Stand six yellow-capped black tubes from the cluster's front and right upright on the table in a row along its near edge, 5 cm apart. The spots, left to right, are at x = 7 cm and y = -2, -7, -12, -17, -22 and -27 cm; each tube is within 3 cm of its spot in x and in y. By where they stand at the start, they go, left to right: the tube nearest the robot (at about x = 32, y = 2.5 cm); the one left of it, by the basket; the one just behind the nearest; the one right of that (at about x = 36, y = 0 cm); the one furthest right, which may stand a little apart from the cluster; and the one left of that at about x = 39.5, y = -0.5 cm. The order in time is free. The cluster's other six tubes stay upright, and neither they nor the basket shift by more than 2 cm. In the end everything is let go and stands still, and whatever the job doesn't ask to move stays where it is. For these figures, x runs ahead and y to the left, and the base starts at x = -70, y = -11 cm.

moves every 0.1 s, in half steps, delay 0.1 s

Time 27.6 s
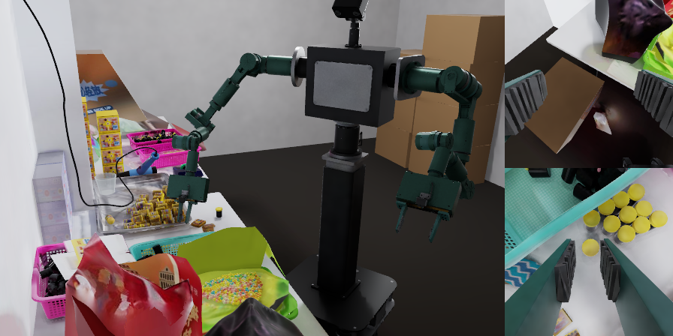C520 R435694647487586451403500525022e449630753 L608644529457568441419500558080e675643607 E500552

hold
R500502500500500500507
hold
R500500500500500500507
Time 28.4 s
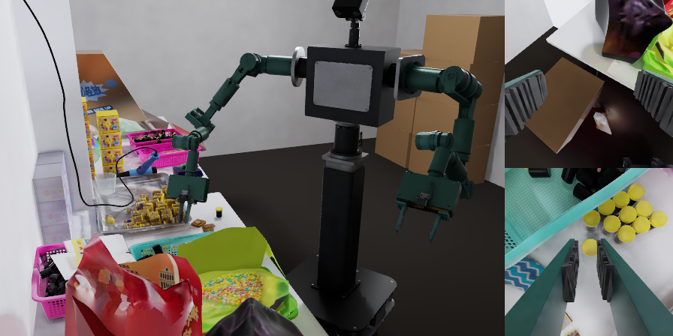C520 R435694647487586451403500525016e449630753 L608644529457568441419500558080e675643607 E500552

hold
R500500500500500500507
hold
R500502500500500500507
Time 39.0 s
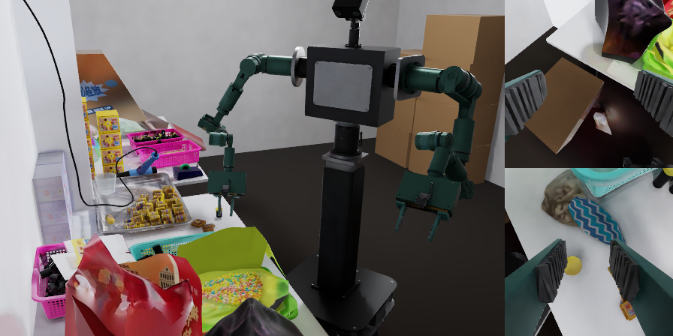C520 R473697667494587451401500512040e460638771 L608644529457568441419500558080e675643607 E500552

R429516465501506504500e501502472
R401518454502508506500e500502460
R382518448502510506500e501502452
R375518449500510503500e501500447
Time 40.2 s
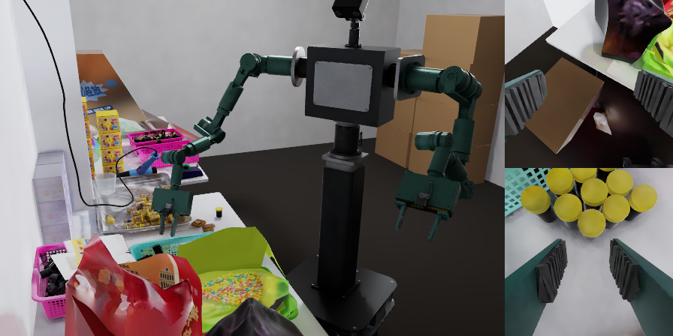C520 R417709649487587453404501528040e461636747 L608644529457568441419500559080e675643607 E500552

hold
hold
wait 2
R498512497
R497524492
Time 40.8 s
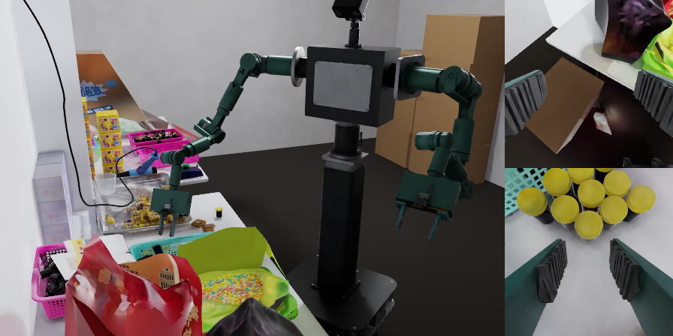C520 R417710649486587453404501528040e461636745 L608644529457568441419500559080e675643607 E500552

R496526491
R497522492
R496516488
R497512482
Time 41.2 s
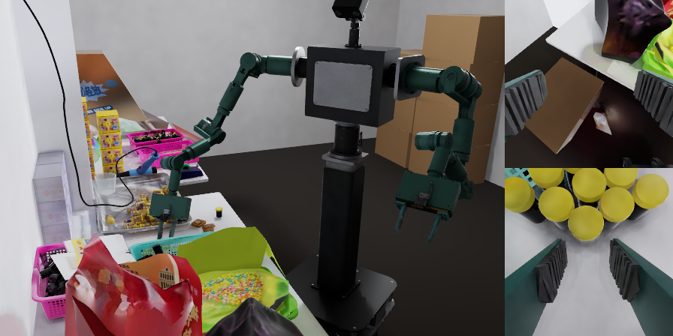C520 R416715647487587453404501529040e461635742 L608644529457568441419500559080e675643607 E500552

R496506478
R494504479
R495500484
R496498488
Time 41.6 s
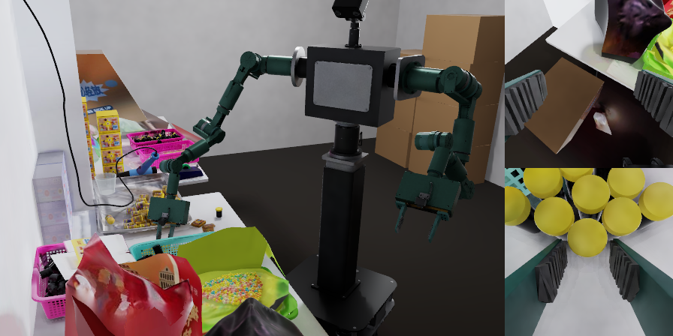C520 R415716643487587452404501529040e461633737 L608644529457568441419500559080e675643607 E500552

R498500494498500501495
R500500497498500501495
R500502500500500500493
R500500500500500500493
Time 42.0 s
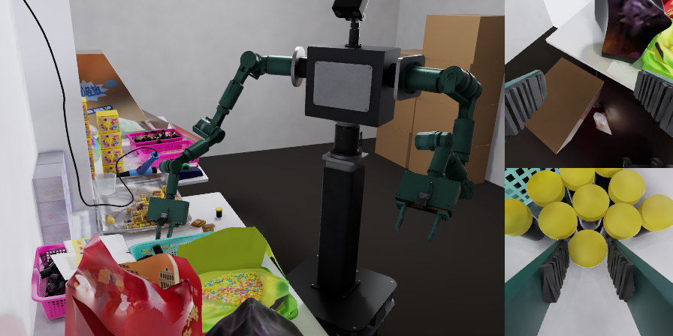C520 R414715641486586452404501529033e461633736 L608644529457568441419500559080e675643607 E500552

R500500500500500500493
R500502500500500500493
R500500500500500500495
R500502500500500500507
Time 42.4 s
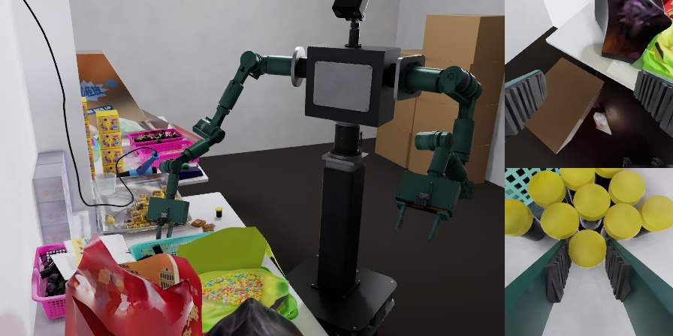C520 R414715641486586452404501529032e461633737 L608644529457568441419500559080e675643607 E500552

R503486510
R507468522
R508454531
R508440534
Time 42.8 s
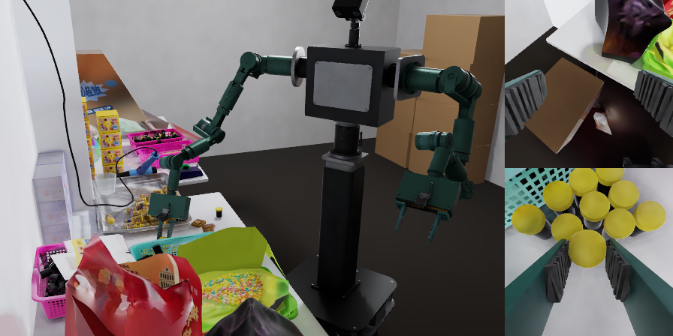C520 R416708644487586451404501528032e460635743 L608644529457568441419500558080e675643607 E500552

R521426542501488502500
R537418553503474500500
R542418556502470499500
R539414553500470500500
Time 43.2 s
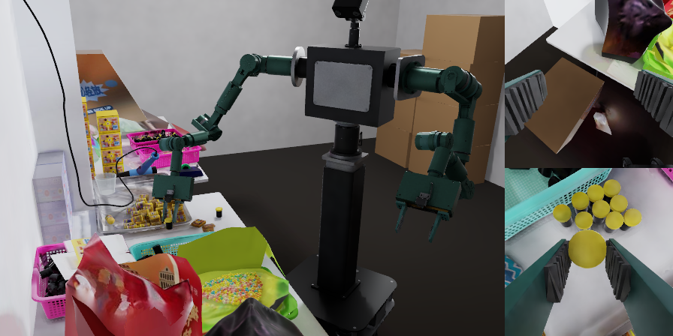C520 R423691654494586450401501514032e455635754 L608644529457568441419500558080e675643607 E500552

R521452532500484500500
R503492508
hold
hold
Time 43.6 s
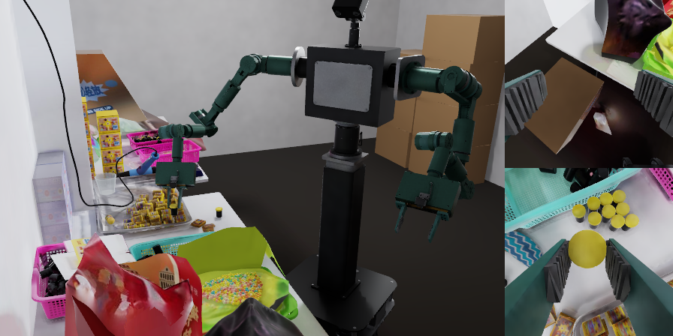C520 R425684658497586449400501507032e452633761 L608644529457568441419500559080e675643607 E500552

hold
R507510510500498500500e504504509
R532534533501490502500e518516537
R562560566503482500500e534524569
R587578597502478499500e550528600
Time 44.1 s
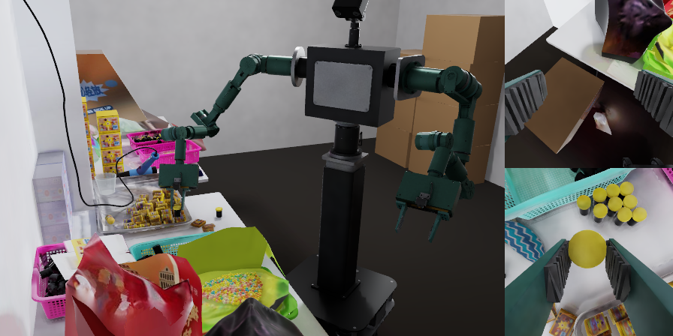C520 R432691665500587450400500499032e456635769 L609644529457568440419500558080e675643607 E500552

R601580619502476499500e559522623
R606572633502474499500e563508633
R603556633500476497500e563494630
R591538620500482497500e556484613
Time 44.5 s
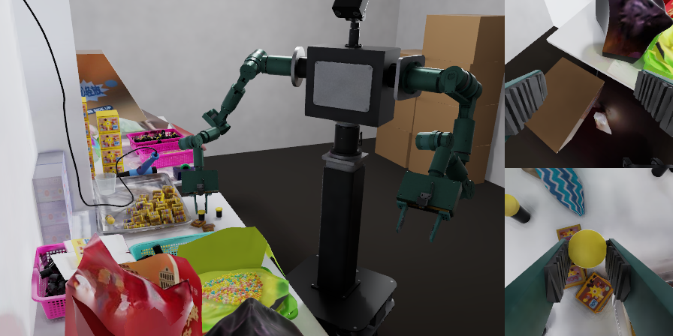C520 R453705690510587451402500480032e467637792 L609644529457568440419500558080e675643607 E500552

R572522598502486499500e545480591
R541512559502492499500e526486553
R517504523e511494522
R502500503
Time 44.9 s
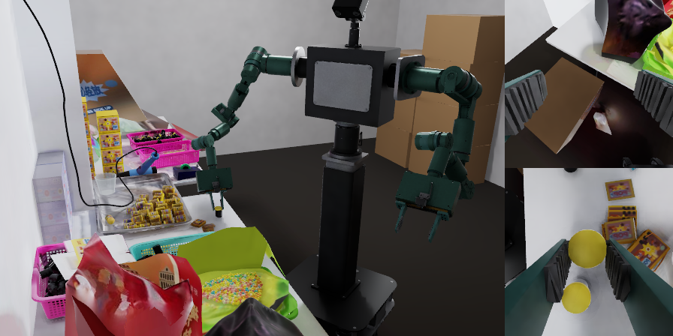C520 R464708706514587453403501474032e474635807 L608644529457568441419500559080e675643607 E500552

hold
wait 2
R507512502
R512522503
R516524505498498501500
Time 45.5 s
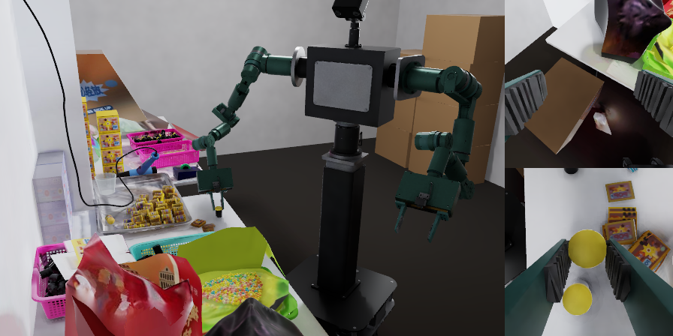C520 R465710705514587452403501474032e476635808 L608644529457568441419500559080e675643607 E500552

R515522504
R510516503
R507514502
R506516501
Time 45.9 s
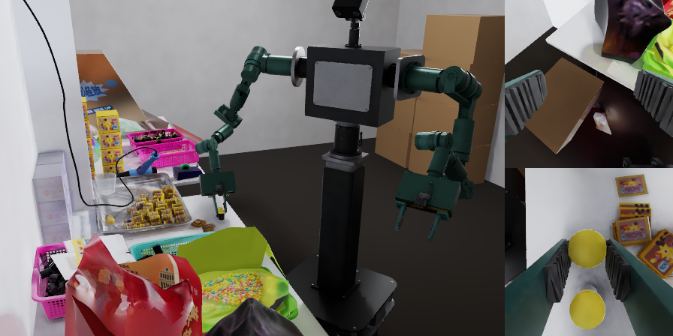C520 R467713705514586451404500473032e478636808 L608644529457568441419500559080e675643607 E500552

R503510500501500502514
R500502500501500502507
hold
hold
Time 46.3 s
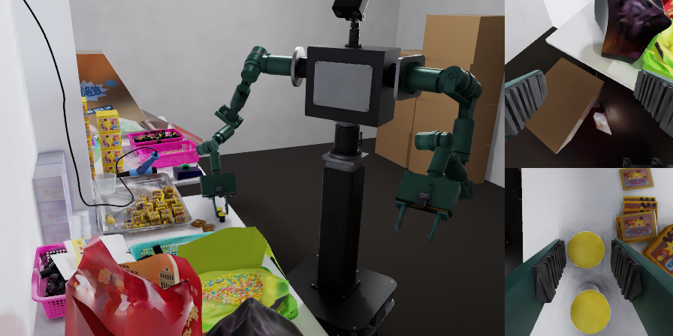C520 R467714706513587452404500473039e479636808 L608644529457568441419500559080e675643607 E500552

hold
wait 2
R500470500
R500438500
R488430481500516500500
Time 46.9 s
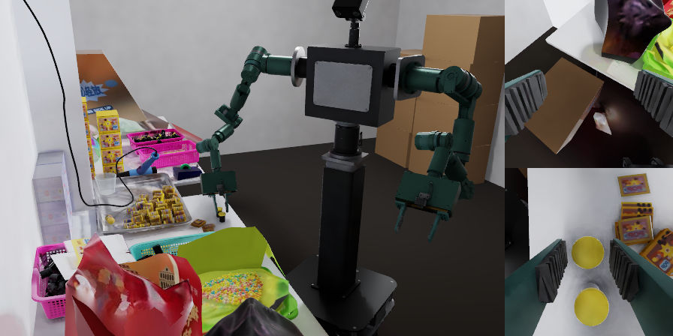C520 R467708705513587452404499473039e479636807 L608644529457568441419500559080e675643607 E500552

R475434466500532500500
R472434459500536500500
R471432457498536501500
R484462475498518501500
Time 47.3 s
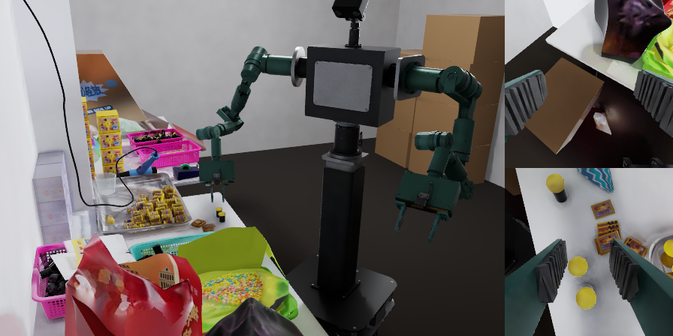C520 R462694698501587451400501499039e480639804 L608644529457568441419500559080e675643607 E500552

R495492494
hold
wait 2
R495504494500502500500e500504493
R478512477499510498500e495510476
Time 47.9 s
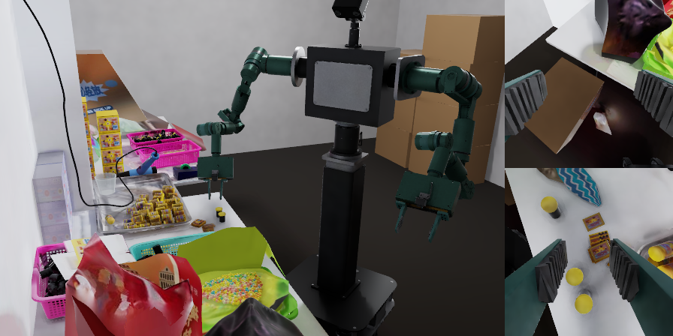C520 R461692697500587450400500501039e480641798 L608644529457568441419500559080e675643607 E500552

R458524457499518496500e489514456
R441532431499524496500e483518433
R431536414496528495500e478518414
R428538404496528495500e478514404
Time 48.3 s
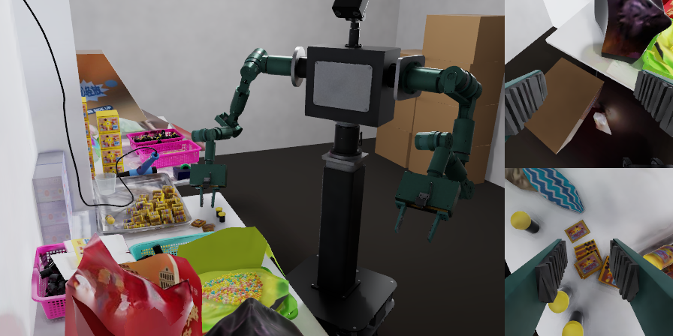C520 R449699684494586450402504518039e477643786 L608644529457568441419500559080e675643607 E500552

R429540395499530496500e473508390
R433536393500528497500e471500384
R437526392501524502500e471492384
R443516397502522503500e472482389
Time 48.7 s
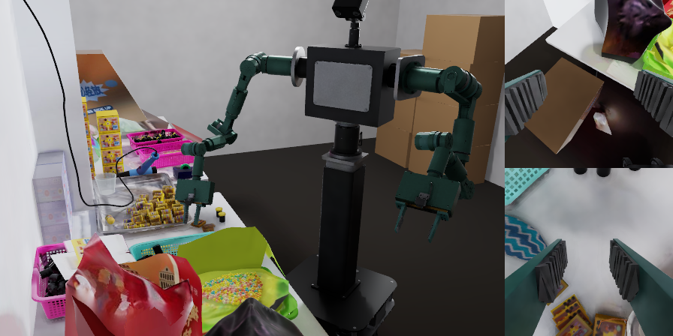C520 R435708663485587453408506539039e472643764 L608644529457568441419500559080e675643607 E500552

R451510407502518503500e475476396
R455502416501514504500e477474410
R464496432500510507500e483474428
R473492450499506506500e488478447
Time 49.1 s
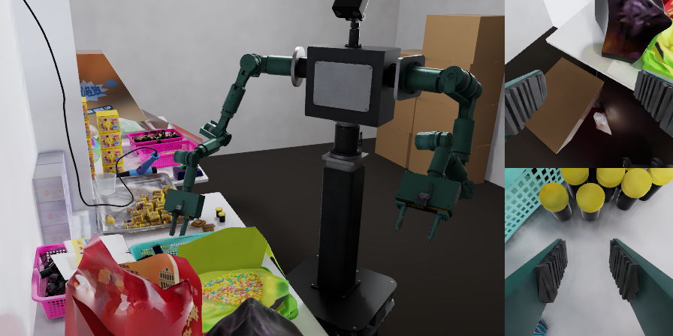C520 R425710645477587457413502549039e467639746 L608644529457568441419500558080e675643607 E500552

R486496471500504503500e492486469
R494498489e496494485
hold
hold
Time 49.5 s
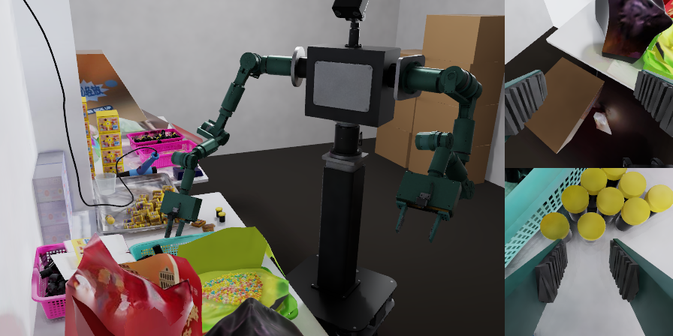C520 R424709641476587457414501551039e466637740 L608644529457568440419500558080e675643607 E500552

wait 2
R496512498500502500500
R493524498502504499500
R495528496502506499500
R494522495
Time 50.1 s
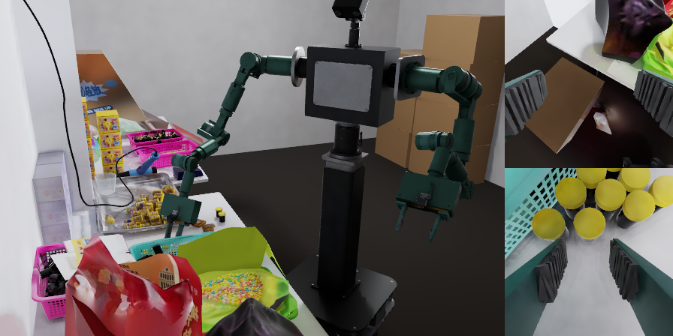C520 R423713641475587458415501553039e466636738 L608644529457568440419500558080e675643607 E500552

R493516490
R491512484
R489506481
R489502481
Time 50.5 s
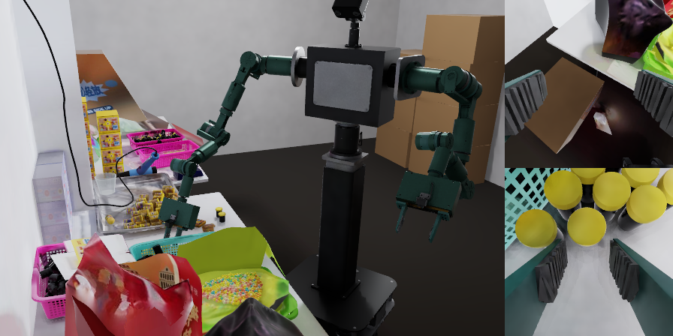C520 R421716638474587459415501553039e467635734 L608644529457568441419500558080e675643607 E500552

R492500486
R494500489
R498500494500500500495
R500500497498500501495
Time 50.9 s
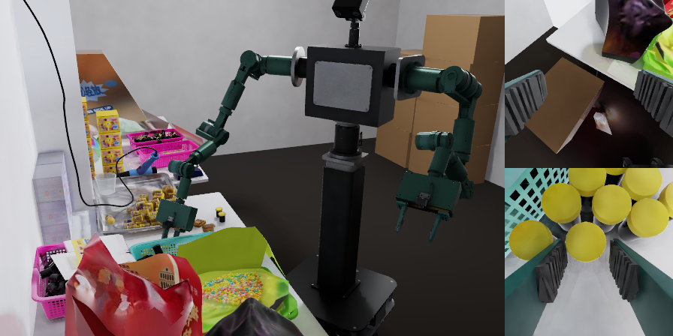C520 R420716636474587459415501553037e466633731 L608644529457568441419500558080e675643607 E500552

R499500498500500500493
R500502500500500500493
R500500500500500500493
R501502502500500500495
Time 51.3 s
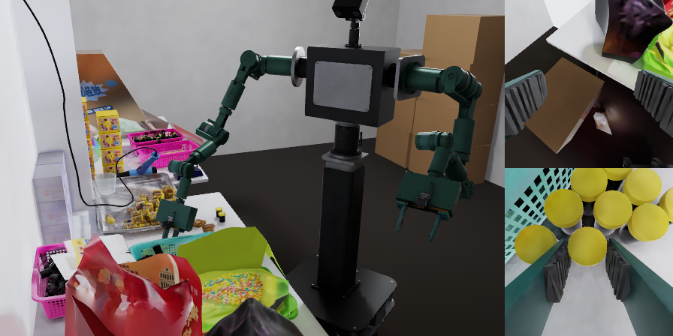C520 R419716636474587458415501553032e466633731 L608644529457568441419500558080e675643607 E500552

R500500500500500500495
R506484511500500500507
R513468520
R516452525
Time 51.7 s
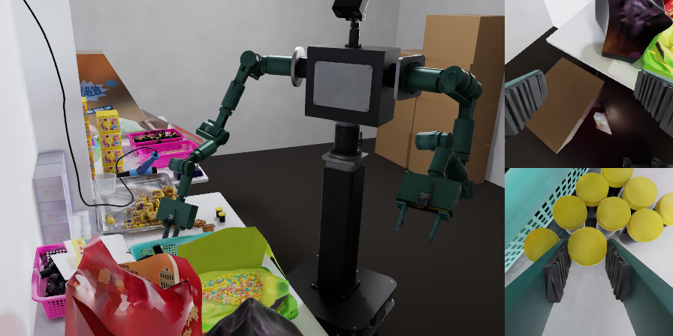C520 R421712637474587457415501553032e466634734 L609644529457568440419500558080e675643607 E500552

R517442530
R522436533501484502500
R530436537501468502500
R533438541502466499500
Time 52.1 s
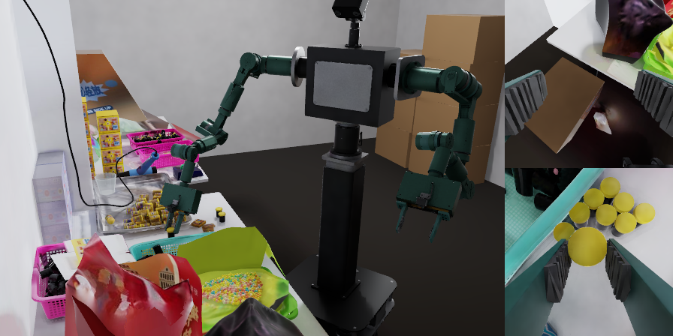C520 R426697643479586455410500543032e462636744 L609644529457568440419500558080e675643607 E500552

R530438540502466499500
R515466524500480500500
R502494509
hold
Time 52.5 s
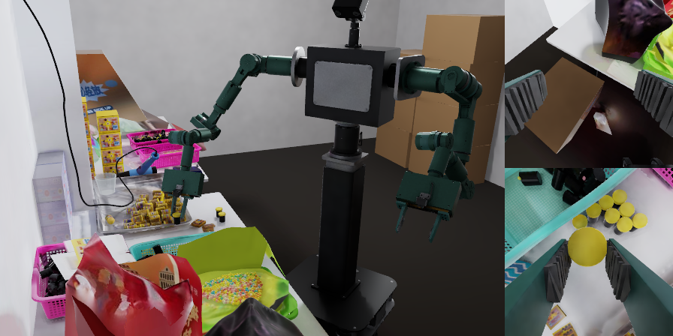C520 R429689649486587452404500529032e455634752 L608644529457568441419500558080e675643607 E500552

hold
hold
R504508509501496502500e497502512
R519528536499484506500e490502550
R542550571500470510500e482498596
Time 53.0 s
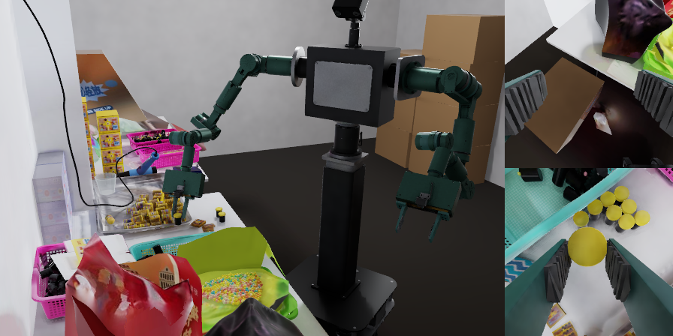C520 R431691651487586450403499523032e454634759 L609644529457568440419500558080e675643607 E500552

R573562603502458509500e476486622
R601566627502452503500e474472633
R621560637503452498500e473458629
R629548641504456492500e473448612
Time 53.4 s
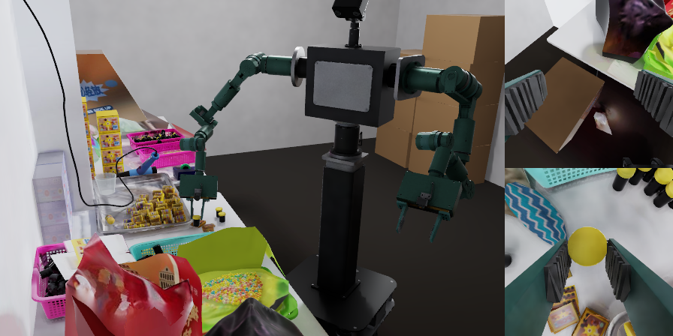C520 R452704675501586449401495489032e450629781 L609644529457568440419500558080e675643607 E500552

R609530621504468489500e479452585
R568514579504482492500e487468550
R527506533500492497500e494486519
R505502506
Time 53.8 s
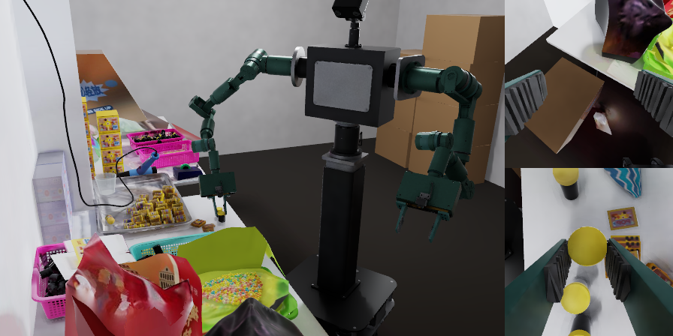C520 R468709694514587452404501474032e447622796 L608644529457568441419500559080e675643607 E500552

hold
hold
hold
R507512502
R512522503
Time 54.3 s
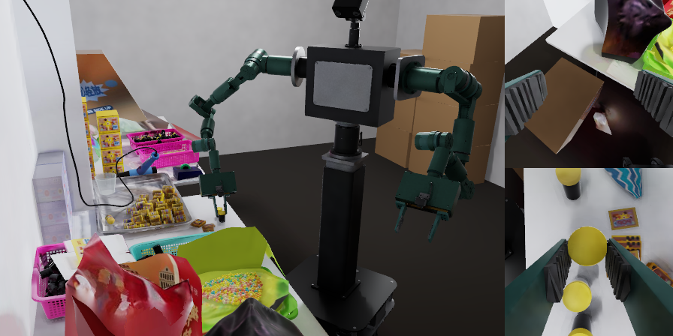C520 R468709693514586451404500474032e447623796 L608644529457568441419500559080e675643607 E500552

R515524504
R515522504
R510516503
R507514502
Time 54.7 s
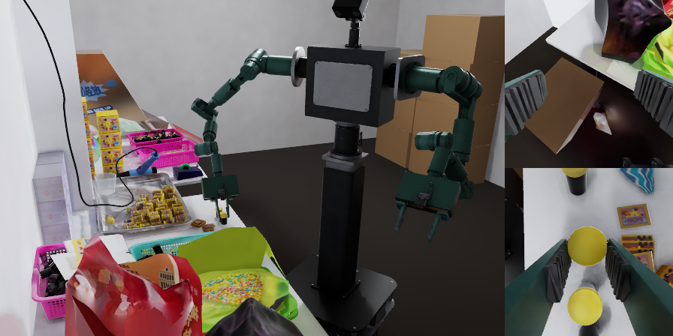C520 R471713694514586451404501474032e450625796 L608644529457568441419500559080e675643607 E500552

R506516501
R503510500503500500514
R501502502503500500507
R500500500
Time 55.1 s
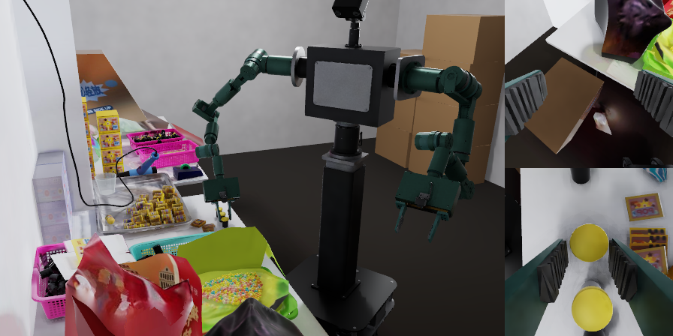C520 R472716695514587453404501473042e451626796 L608644529457568441419500559080e675643607 E500552

hold
hold
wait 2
R500470500
R500438500
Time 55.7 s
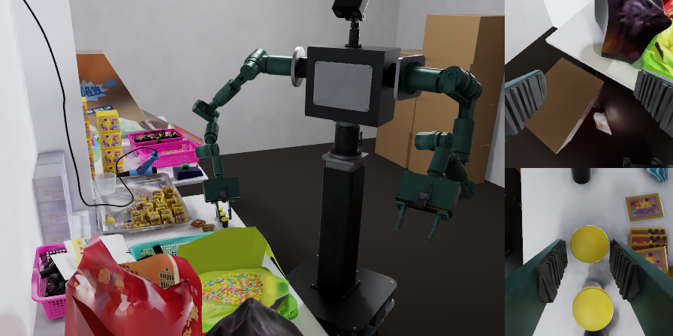C520 R472713695514587453404501473039e450625797 L608644529457568441419500559080e675643607 E500552

R480420477487510500500
R463412453473520498500
R477452475484512499500
R495490496
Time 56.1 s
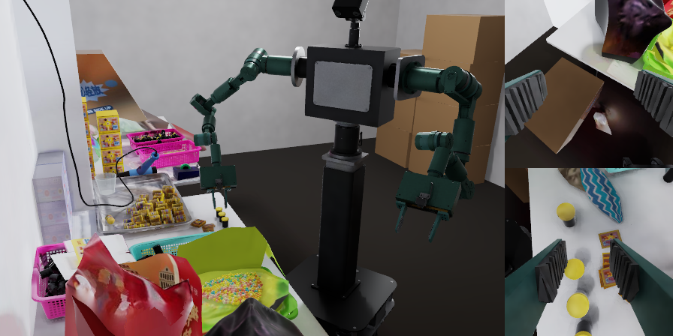C520 R466697688510581442402499482039e447621799 L608644529457568441419500559080e675643607 E500552

hold
hold
hold
R496502495e500504497
R483504480497502500500e506510491
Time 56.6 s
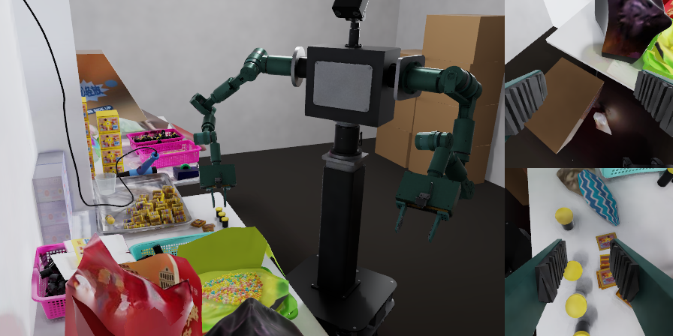C520 R466697688510581442402499482039e448622799 L608644529457568441419500559080e675643607 E500552

R466508461494504499500e511520482
R452510446492506499500e517530472
R440512430487508500500e523536463
R431512421484510499500e528542454
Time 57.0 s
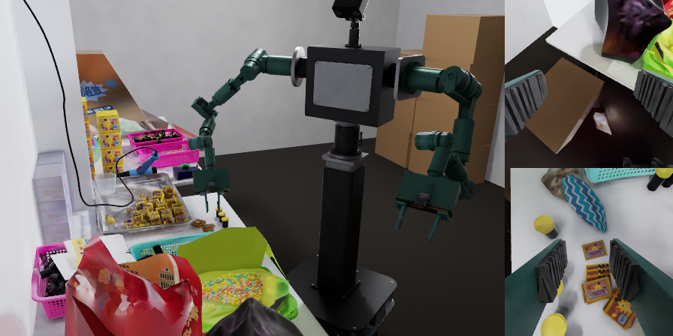C520 R457700678508578437401498485039e451627794 L608644529457568441419500559080e675643607 E500552

R428512417485512496500e529542446
R427512415482514496500e531542437
R431508414480514497500e533538433
R436510418482516496500e532534426
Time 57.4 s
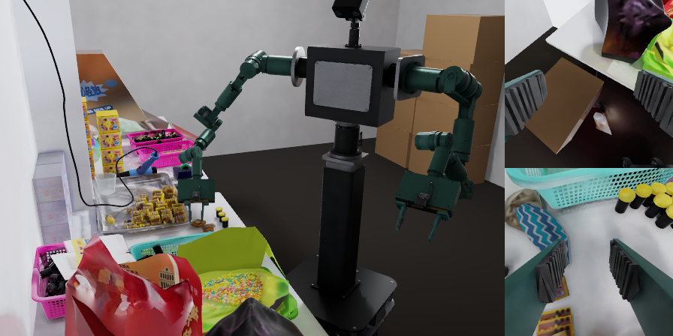C520 R441703661502569428400498495039e457635781 L608644529457568441419500559080e675643607 E500552

R444512425485514496500e529528426
R455512436488512497500e529522431
R465512443489512496500e527516435
R475512454490510497500e521512447
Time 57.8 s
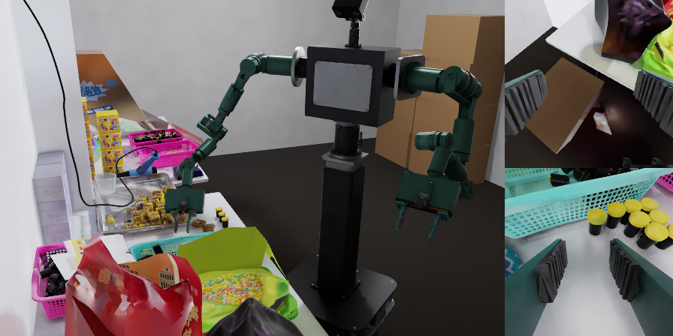C520 R431706647497562422400500504039e463640768 L608644529457568441419500559080e675643607 E500552

R484510465493508498500e516508461
R493506480496504498500e509504476
R497502492e503502490
hold
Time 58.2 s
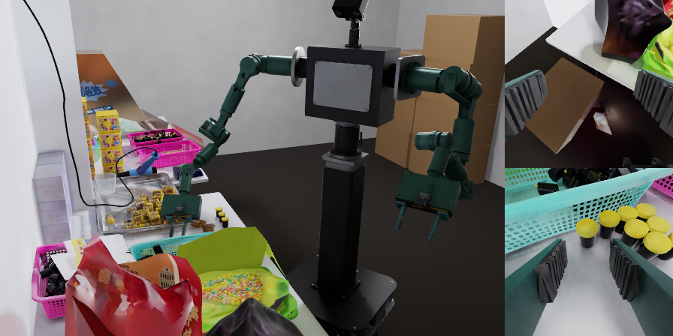C520 R429708643495559420400501507039e466641761 L608644529457568441419500559080e675643607 E500552

hold
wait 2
R501510492
R501518484
R502518479
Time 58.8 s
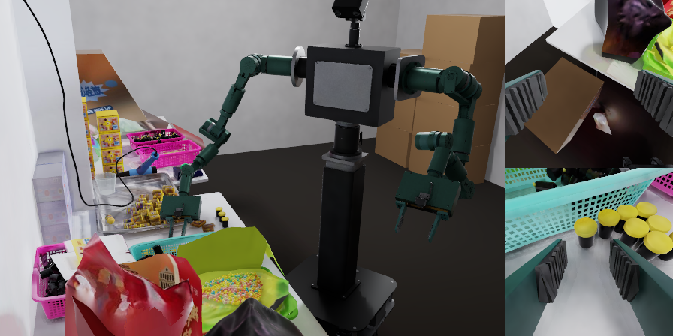C520 R428710641494559420400501507039e466641758 L608644529457568441419500559080e675643607 E500552

R500520477
R500518480
R500512477
R498510474
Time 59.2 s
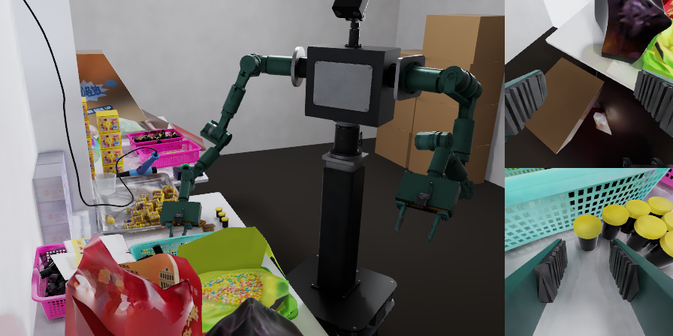C520 R428714637494560420400501507039e468641751 L608644529457568441419500559080e675643607 E500552

R498506481
R498502481
R499502476
R500498483
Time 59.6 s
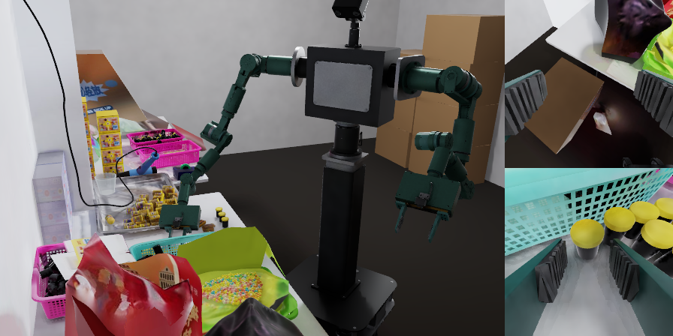C520 R428715632494559420400501508039e469640746 L608644529457568441419500559080e675643607 E500552

R500498490
R498502491
R500500493500500500495
R500498497500500500495
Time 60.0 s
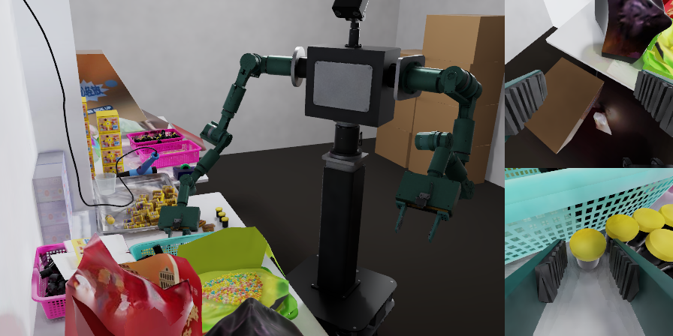C520 R428715631494559420400501508037e469639743 L608644529457568441419500559080e675643607 E500552

R500502500500500500493
R500502500500500500493
R500500500500500500493
R500500500500500500493
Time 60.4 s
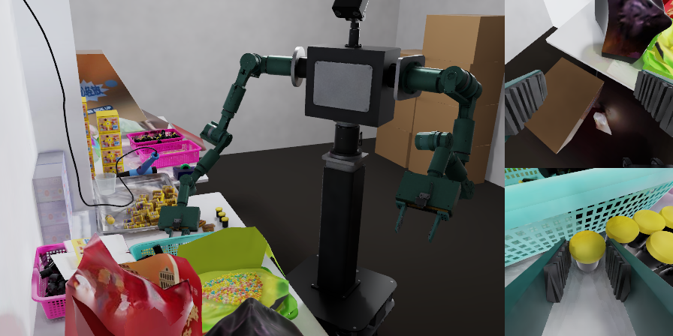C520 R428715630494559420400501508032e469639743 L608644529457568441419500559080e675643607 E500552

R500500500500500500495
R500502500500500500507
R500496510
R501490522
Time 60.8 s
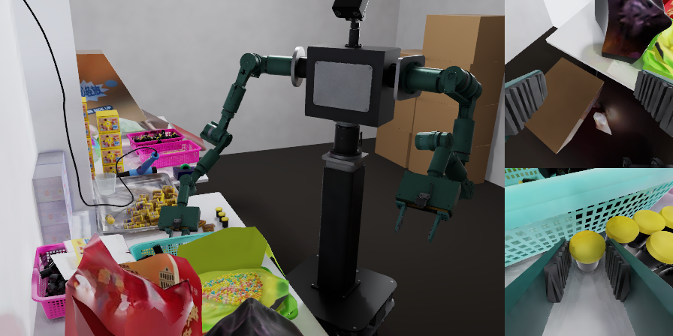C520 R428713630494558419400501508032e468640745 L608644529457568441419500559080e675643607 E500552

R501486524
R502482536
R503474540
R502456543
